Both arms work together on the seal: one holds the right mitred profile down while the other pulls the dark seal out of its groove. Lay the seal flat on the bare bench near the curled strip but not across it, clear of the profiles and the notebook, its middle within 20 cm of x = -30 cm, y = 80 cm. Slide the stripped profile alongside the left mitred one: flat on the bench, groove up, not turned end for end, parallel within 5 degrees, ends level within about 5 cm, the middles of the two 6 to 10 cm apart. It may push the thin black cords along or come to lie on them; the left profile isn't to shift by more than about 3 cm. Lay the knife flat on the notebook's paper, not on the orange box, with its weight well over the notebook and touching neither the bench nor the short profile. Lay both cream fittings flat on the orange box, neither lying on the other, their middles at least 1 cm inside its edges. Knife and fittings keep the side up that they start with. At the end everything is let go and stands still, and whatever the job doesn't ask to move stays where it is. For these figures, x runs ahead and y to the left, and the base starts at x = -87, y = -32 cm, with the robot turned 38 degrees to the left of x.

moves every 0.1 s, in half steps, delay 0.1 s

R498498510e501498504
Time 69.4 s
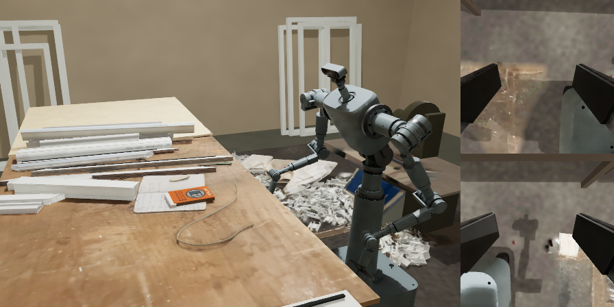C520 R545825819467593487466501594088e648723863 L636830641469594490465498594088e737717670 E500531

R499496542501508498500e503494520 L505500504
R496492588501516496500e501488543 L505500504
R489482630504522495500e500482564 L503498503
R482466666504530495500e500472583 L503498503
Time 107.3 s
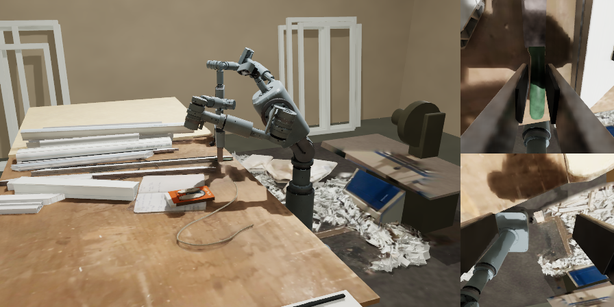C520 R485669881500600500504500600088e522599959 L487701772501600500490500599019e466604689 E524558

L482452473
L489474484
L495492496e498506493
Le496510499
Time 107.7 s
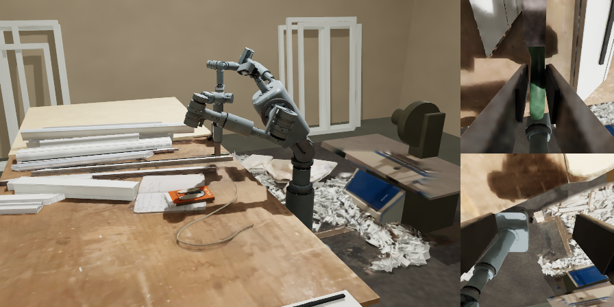C520 R485669881500600500504500600088e522599959 L484693768500600500489500599019e468600683 E524558

hold
hold
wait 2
L486500491e500504487
L445500463501496503490e502510448
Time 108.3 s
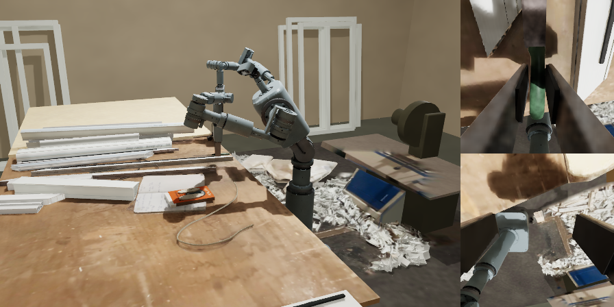C520 R485669881500600500504500600088e522599959 L484693768500600500490500599019e468602681 E524558

L399504423503488503490e510520400
L371510380504484501490e520530363
L368518345502482501490e535538347
L383526323500480500490e550542348
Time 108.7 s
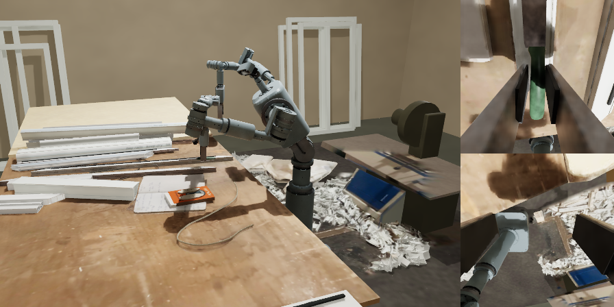C520 R485669881500600500504500600088e522599959 L462694749498600502483497599019e471606662 E524558

L411532323499482497490e557542365
L442530348499484497490e553536395
L470522404499490497490e538522437
L490510461e514508477
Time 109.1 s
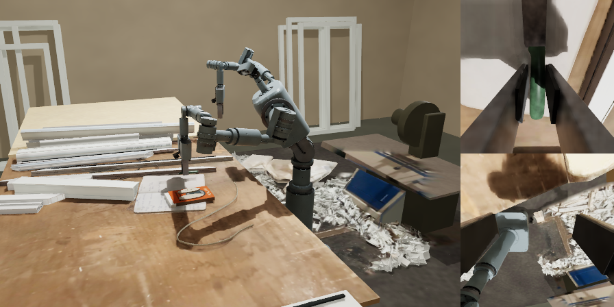C520 R485669881500600500504500600088e522599959 L445700716499600501472499596019e480613637 E524558

L498502493
hold
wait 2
L498510499
L498518499
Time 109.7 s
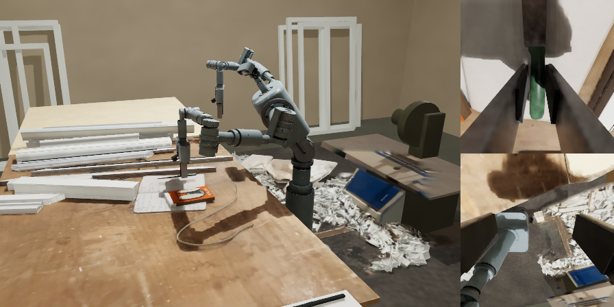C520 R485669880500600500503500600088e521599959 L444701713499600501471499596019e482615634 E524558

L500518500
L500516500
L500512500
L501508498
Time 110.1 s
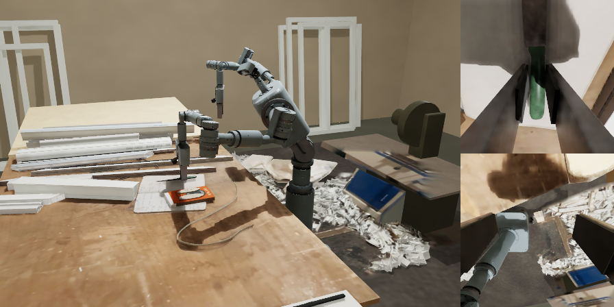C520 R485669880500600500503500600088e521599959 L444704713500600501471499596019e482616634 E524558

L500504500499500502514
L500500500499500502513
L500500500500500500506
hold
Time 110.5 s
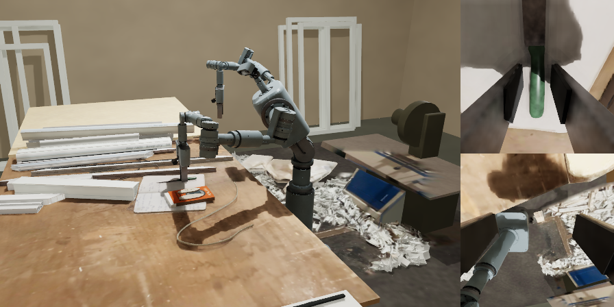C520 R485669880500600500503500600088e521599959 L444705713499600500471499596032e482616634 E524558

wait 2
L500484500
L500470500
L497458509
L496452520
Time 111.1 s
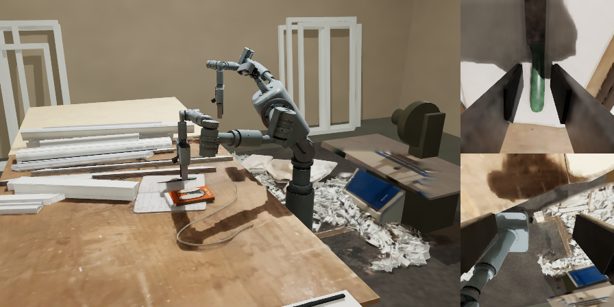C520 R485669880500600500503500600088e521599959 L444702713499600500471499596032e482615635 E524558

L495456534500500500489e485486527
L493462546500500500489e479486537
L496478532500500500495
L499494510
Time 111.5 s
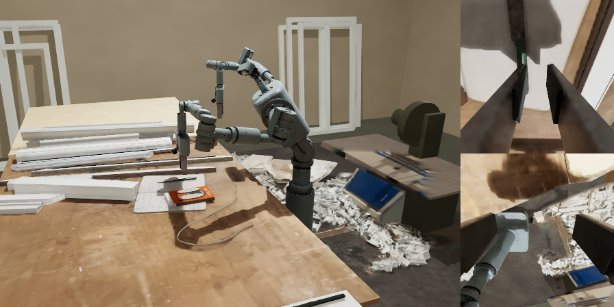C520 R485669880500600500504500600088e521599959 L443694720499600500471499596022e479611640 E524558

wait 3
R496502494e493498496
R485504476502498501500e475490481
R473510453e448482460
R464516429502494501500e427478440
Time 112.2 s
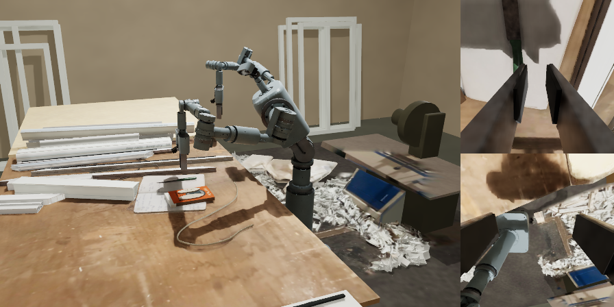C520 R483669877500600500503500600088e518597956 L443693721499600500472500596021e478611641 E524558

R459524407504490499500e407478417
R460534384504490499500e396480392
R466544365504488501500e396486375
R477552351502486501500e399496359
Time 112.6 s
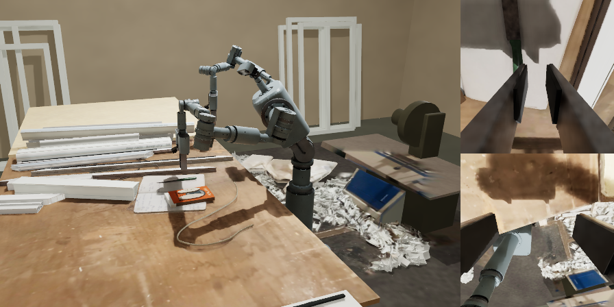C520 R474675856499600502498498600088e500594937 L443693721499600500472500596021e478611641 E524558

R492558339501486498500e407506347
R507564336501486498500e419512341
R523566339500484500500e436520342
R537564350498484499500e454524352
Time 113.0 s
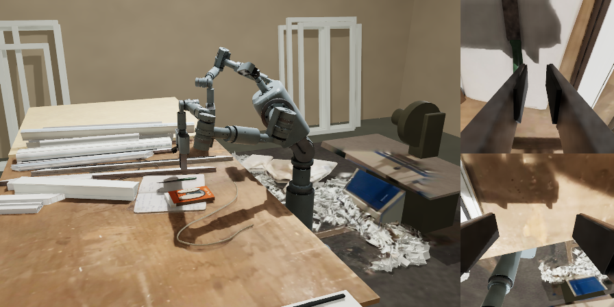C520 R473687823499600502489498599088e482595907 L443693721499600500471500596021e478611641 E524558

R544556367499486497500e470524368
R544548390499490497500e482524389
R538536418498492499500e491520417
R524520453e497512453
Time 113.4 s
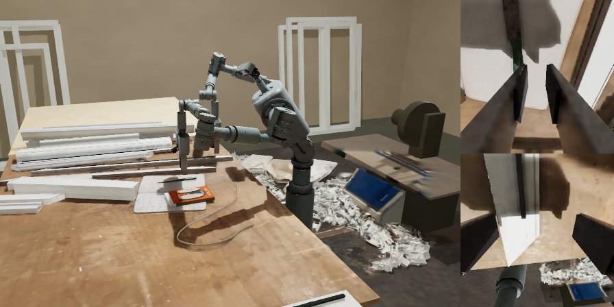C520 R481698797500600500480500598088e475599882 L443693721499600500471500596021e478611641 E524558

R510508482e499504483
R503502497
hold
hold
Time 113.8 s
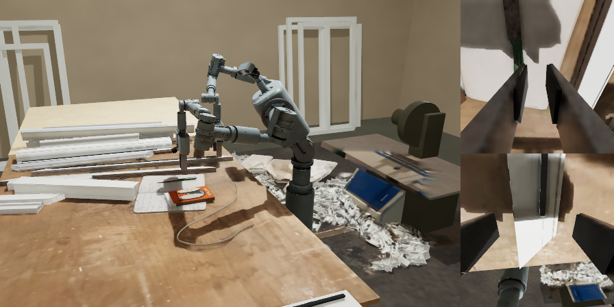C520 R483700793500600500479500598088e475601877 L443693721499600500471500596021e478611641 E524558

hold
R502506501
R504512501
R506514502498498499500
R504514501498498499495
R502512501500500500495
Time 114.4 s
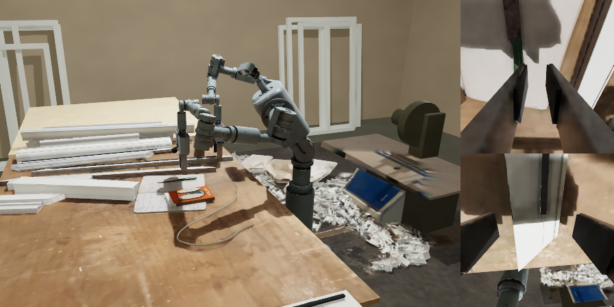C520 R484703793500600500478500598086e474602877 L443693721499600500471500596021e478611641 E524558

R500510500500500500494
R500510500500500500495
R500510500
R500508500
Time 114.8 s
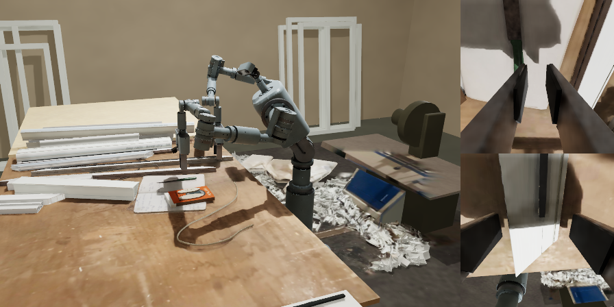C520 R484705793500600500478500598080e474603877 L443693721499600500471500596021e478611641 E524558

R500508500
R500508500
R502506501
R502504501
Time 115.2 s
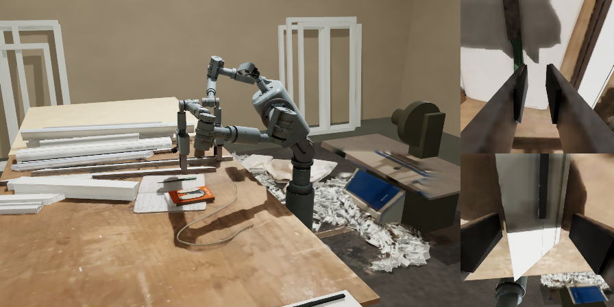C520 R484706793500600500478500598079e474604877 L443693721499600500471500596021e478611641 E524558

R500504500e496514501
R500506500e496516501
R501506498
R501504498
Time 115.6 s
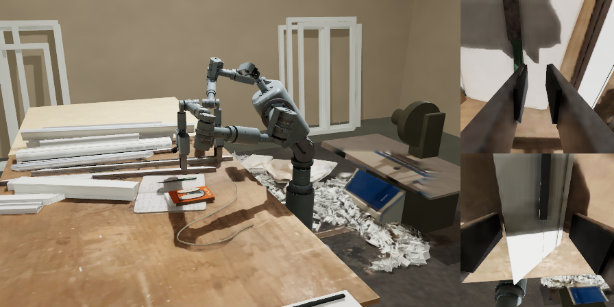C520 R484708793500600500478500598079e473606877 L443693721499600500471500596021e478611641 E524558

R501504498
R500504500
R500504500
R500504500
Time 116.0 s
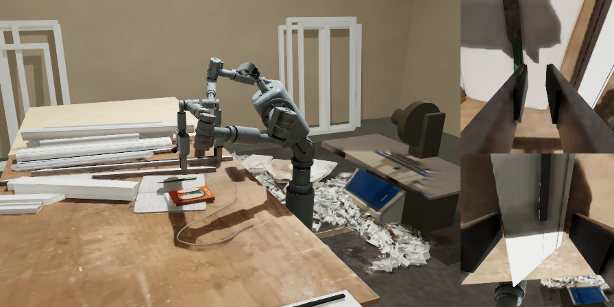C520 R484708793500600500478500598079e473606877 L443693721499600500471500596021e478611641 E524558

R500502500500500500495
R500502500500500500495
R500500500500500500489
R500500500500500500489
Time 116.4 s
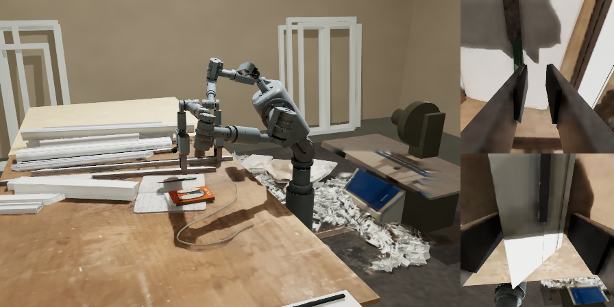C520 R484709793500600500478500598073e473607877 L443693721499600500471500596021e478611641 E524558

R500500500500500500489
R500500500500500500489
R500500500500500500489
R500500500500500500495
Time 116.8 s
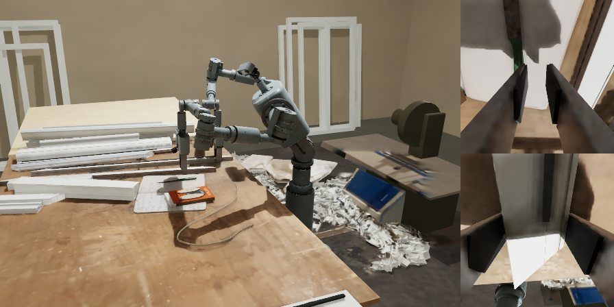C520 R484709793500600499478501598064e473607877 L443693721499600500471500596021e478611641 E524558

R500500500500500500495
R500502500500500500495
R500502500500500500505
hold
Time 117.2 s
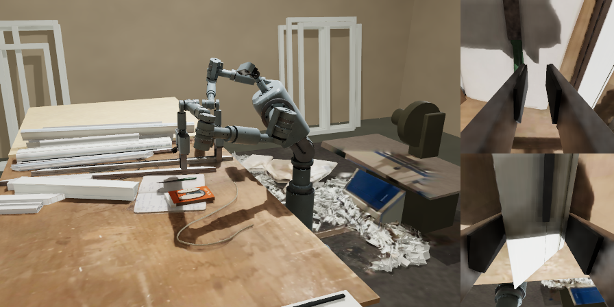C520 R484709793500600499478501598064e473607877 L443693721499600500471500596021e478611642 E524558

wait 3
L494500506e496500505
L481500525498500499500e481500532
L466502552494502500500e464498570
L456506582490504499500e450498608
L453510609491504497500e446502636
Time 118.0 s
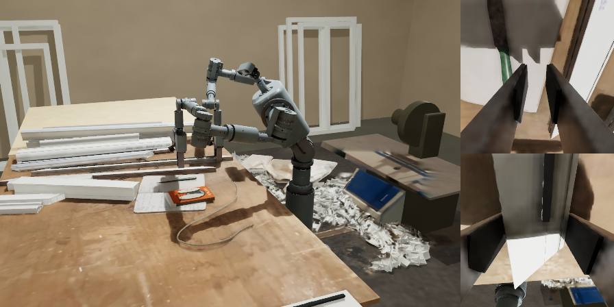C520 R484709793500600499478501598064e473607877 L438693728500600497471503596021e474611652 E524558

L462514628491504497500e452510657
L474516643489506496500e464514671
L490518651489506496500e479520678
L507518650492506497500e496522670
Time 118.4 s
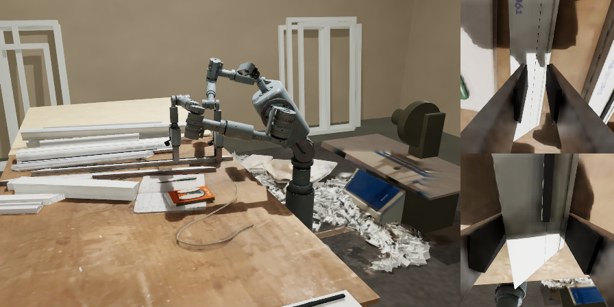C520 R484709793500600499478501598064e473607877 L430696755502599489474511596021e465612683 E524558

L522518638494506498500e510524653
L529516617494504498500e518522630
L529512590494504498500e522518600
L520508553e514510559
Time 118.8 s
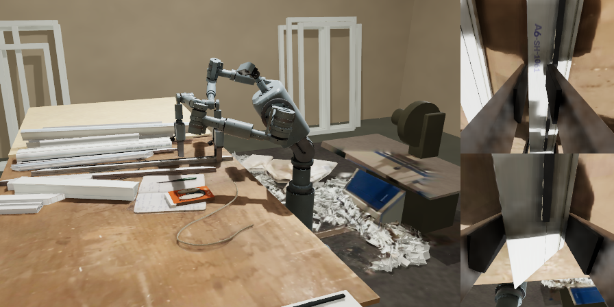C520 R484709793500600499478501598064e473607877 L434699781503599484477516596021e466617712 E524558

L508504521e506504521
L503500505
hold
hold
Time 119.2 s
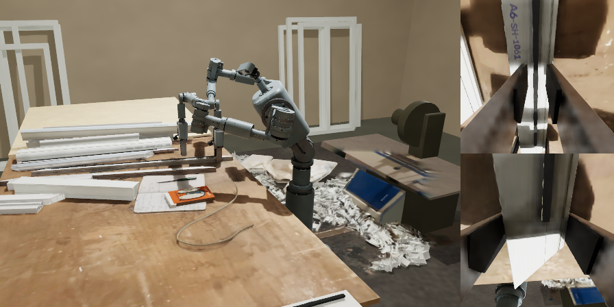C520 R484709793500600499478501598064e473607877 L436700786503599484478517596021e468618719 E524558

hold
L500506494
L500512487
L499514491
L499514497
L500516500
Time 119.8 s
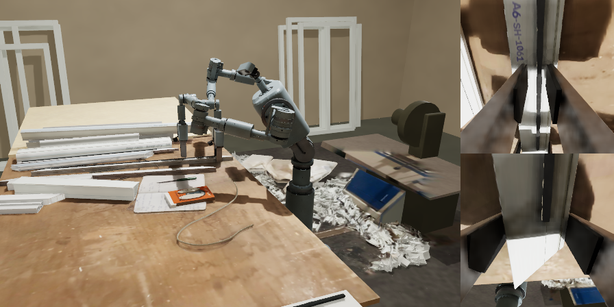C520 R484709793500600499478501598064e473607877 L436702784503599483478517596021e467619718 E524558

L502518501
L500514500
L500510500
L500504500500502500479
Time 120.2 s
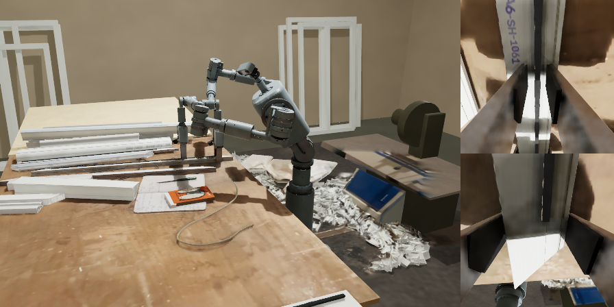C520 R484709793500600499478501598064e473607877 L436705785503599483478517596021e467620718 E524558

L500500500500502500479
L501500498500500500494
L501498498500500500495
L500498500501500498495
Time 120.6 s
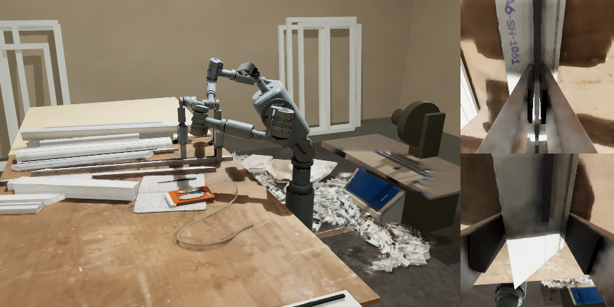C520 R484709793500600499478501598064e473607877 L436705784503599483479517596006e467621718 E524558

L500494500
L500488500
L498478499
L496470499
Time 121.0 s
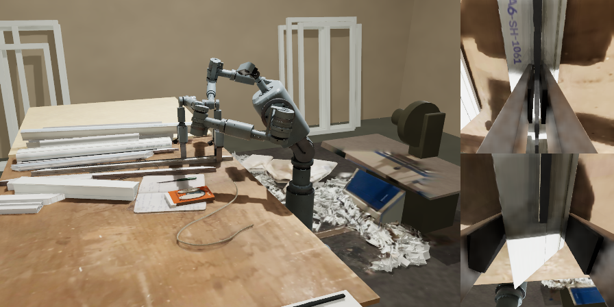C520 R484709793500600499478501598064e473607877 L436704784504599483479517596006e467620718 E524558

L470460494
L442452489
L434448484508500503495
L433448480513500504495
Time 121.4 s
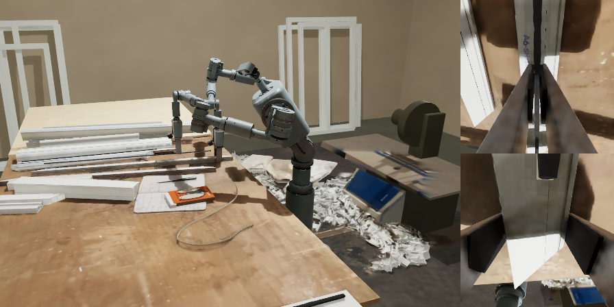C520 R484709793500600499478501598064e473607877 L428695782504599484480516597006e468616718 E524558

L448442466515498505495
L467438460515498505495
L485436449516500503495
L498438442516500503495
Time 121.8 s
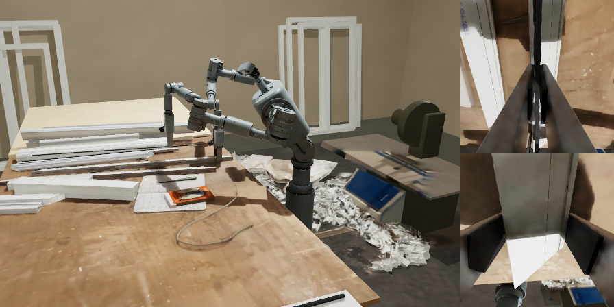C520 R484709793500600499478501598064e473607877 L419683775501600495479505598006e466611707 E524558

L501464465509498503495
L500490487
hold
hold
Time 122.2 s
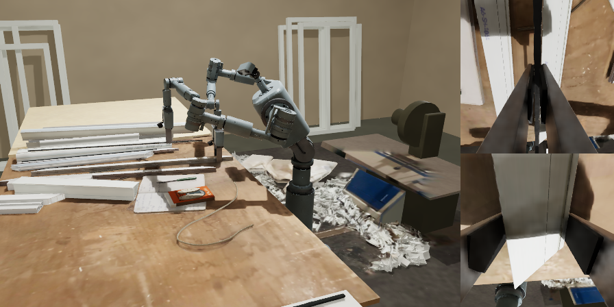C520 R484709793500600499478501598064e473607877 L419676769499600501478499598006e466608695 E524558

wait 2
L496498494e501500498
L485496476e499500485
L473492449e499500464
L459486419501500503495e500498443
L449482393501498504495e503498421
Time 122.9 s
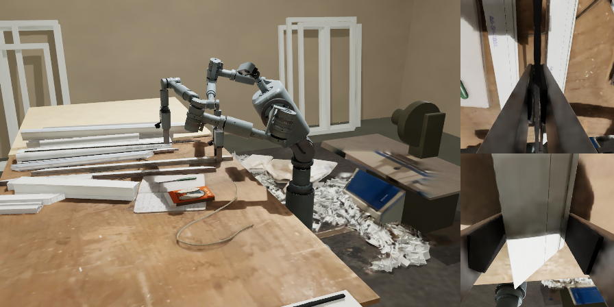C520 R484709793500600499478501598064e473607877 L415675762499600501479498598005e466608690 E524558

L445482366501498504495e507500408
L445480341501498504495e515502391
L449480317500496506495e523504379
L457482298500496506495e535506368
